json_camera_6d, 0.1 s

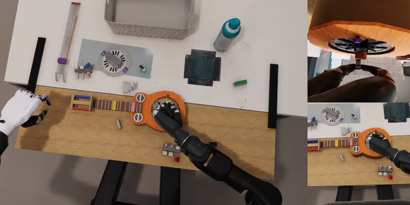R 47 3 978, 12 -74 66, -99 -8 9, 7, tips -16 99 166, -15 135 175, -33 104 137, -39 104 115, -53 104 115. L -347 19 876, 52 20 83, 45 -89 -7, 21, tips 42 109 147, 41 159 145, 50 116 106, 63 116 91, 86 113 82. Camera 1038, 0 -20 -98
{"right": {"position": [0.047, 0.003, 0.978], "rotation": [0.010, 0.665, 0.746, -0.993, -0.084, 0.088], "gripper": 0.007, "thumb": [-0.016, 0.099, 0.166], "index": [-0.015, 0.135, 0.175], "middle": [-0.033, 0.104, 0.137], "ring": [-0.039, 0.104, 0.115], "little": [-0.053, 0.104, 0.115]}, "left": {"position": [-0.347, 0.019, 0.876], "rotation": [-0.723, -0.416, 0.551, 0.455, -0.888, -0.073], "gripper": 0.021, "thumb": [0.042, 0.109, 0.147], "index": [0.041, 0.159, 0.145], "middle": [0.050, 0.116, 0.106], "ring": [0.063, 0.116, 0.091], "little": [0.086, 0.113, 0.082]}}

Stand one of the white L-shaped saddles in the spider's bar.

{"right": {"position": [0.046, 0.003, 0.981], "rotation": [0.005, 0.670, 0.742, -0.993, -0.084, 0.082], "gripper": 0.000, "thumb": [-0.016, 0.099, 0.166], "index": [-0.015, 0.135, 0.175], "middle": [-0.033, 0.104, 0.137], "ring": [-0.039, 0.104, 0.115], "little": [-0.053, 0.104, 0.115]}, "left": {"position": [-0.347, 0.019, 0.876], "rotation": [-0.723, -0.416, 0.552, 0.454, -0.888, -0.073], "gripper": 0.022, "thumb": [0.042, 0.110, 0.147], "index": [0.041, 0.159, 0.145], "middle": [0.050, 0.116, 0.106], "ring": [0.063, 0.116, 0.091], "little": [0.086, 0.113, 0.082]}}
